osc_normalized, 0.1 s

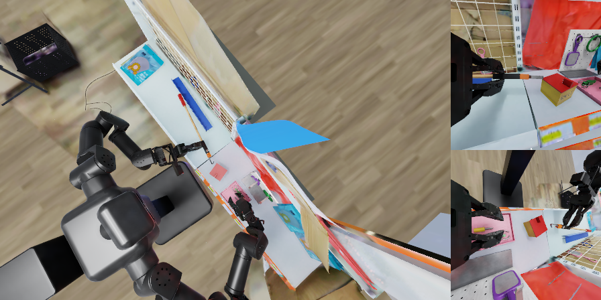R 382 -193 73, -8 58 -81, 99 -1 -10, 29. L 397 154 85, 84 -19 -50, -50 6 -86, 16. Camera 418 -52 1194, 6 10 -99, 84 -55 0

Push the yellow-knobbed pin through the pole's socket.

[0.001, -0.035, -0.014, -0.001, -0.007, -0.007, 0.37, 0.000, 0.000, 0.000, 0.000, 0.000, 0.000, 1.00]
